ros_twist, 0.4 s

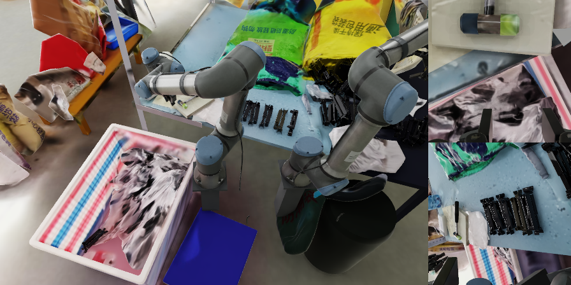R 206 -592 1213, 38 64 -66, -44 -51 -74, 88. L 366 405 896, 9 -17 -98, -72 -69 5, 39. Camera -750 211 1968, 62 -2 -79, -3 -100 0

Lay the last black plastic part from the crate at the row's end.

right_twist: {linear: {x: 0.000, y: 0.000, z: 0.000}, angular: {x: 0.00, y: 0.00, z: 0.00}}
right_gripper: {position: 0.088}
left_twist: {linear: {x: -0.353, y: 0.127, z: 0.078}, angular: {x: 1.00, y: 0.40, z: 0.22}}
left_gripper: {position: 0.039}
